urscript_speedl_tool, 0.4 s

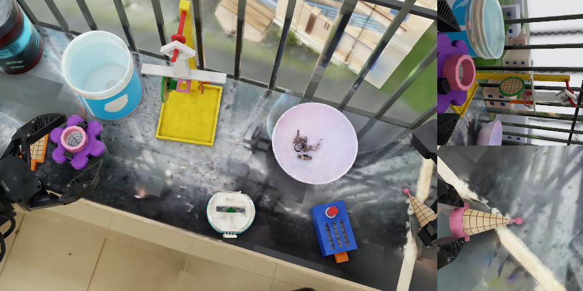R 388 868 101, 10 98 -19, 89 0 46, 39. L -216 785 257, 75 14 65, 66 -1 -75, 103. Camera 891, 0 96 29, 100 0 0

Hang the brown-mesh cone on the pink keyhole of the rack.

speedl(in_tool([-0.009, -0.011, -0.071, 0.01, 0.04, -0.03]), a=5) # right
rq_move(255) # right
speedl(in_tool([0.005, -0.001, -0.096, 0.01, -0.01, 0.00]), a=5) # left
rq_move(1) # left
